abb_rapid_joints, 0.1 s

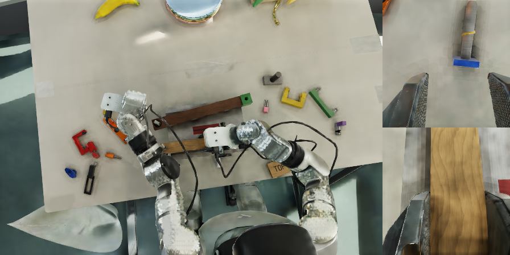R joints -52 -28 39 -15 19 54 52, 244 59 81, -3 77 -64, 100 3 -1, 30. L joints -69 18 49 47 -56 47 91, 363 256 53, 8 17 -98, 94 -33 1, 37. Camera 176 101 833, 16 -2 -99, -10 -99 0
T_ROB_R: MoveAbsJ [-51.5,-28.2,38.6,-14.8,18.8,54.2,52.4], vmax, fine, tool0;
T_ROB_R: g_MoveTo 29.9;
T_ROB_L: MoveAbsJ [-69.1,17.5,48.5,46.9,-56.2,47.3,90.7], vmax, fine, tool0;
T_ROB_L: g_MoveTo 36.6;

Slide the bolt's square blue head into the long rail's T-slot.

T_ROB_R: g_MoveTo 0.0;
T_ROB_L: MoveAbsJ [-72.9,13.8,54.2,46.7,-46.8,45.9,90.3], vmax, fine, tool0;
T_ROB_L: g_MoveTo 35.9;
